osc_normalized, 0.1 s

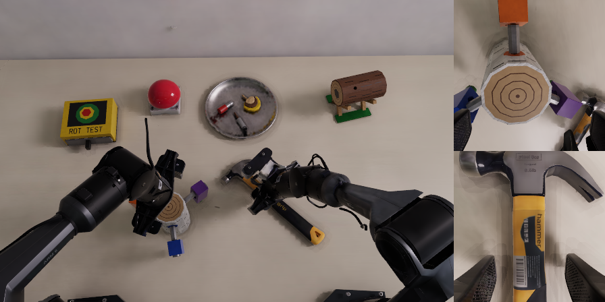R 298 -90 22, 25 29 -92, 71 -70 -3, 54. L 231 125 167, 14 -11 -98, 92 -36 17, 95. Camera 1 1 876, 43 0 -90, -2 -100 0

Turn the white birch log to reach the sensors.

[-0.007, -0.007, 0.037, 0.000, 0.000, 0.000, -0.10, 0.000, 0.000, 0.000, 0.001, 0.004, 0.000, -0.94]
